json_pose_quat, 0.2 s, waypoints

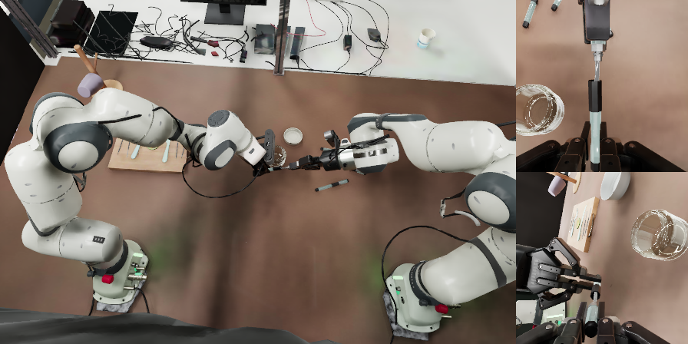R 362 -76 166, -2 89 -45, 23 -44 -87, 14. L 361 23 124, 0 -45 -89, -100 -2 1, 12. Camera -146 23 1168, 43 3 -90, 8 -100 1
{"right": {"position": [0.362, -0.076, 0.166], "rotation": [0.520, -0.846, -0.104, -0.053], "gripper": 0.014}, "left": {"position": [0.361, 0.023, 0.124], "rotation": [0.163, 0.694, -0.682, 0.162], "gripper": 0.012}}

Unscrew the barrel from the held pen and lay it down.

{"right": {"rotation": [0.520, -0.846, -0.104, -0.054], "gripper": 0.000}, "left": {"position": [0.360, 0.052, 0.111], "rotation": [0.165, 0.693, -0.683, 0.164], "gripper": 0.000}}
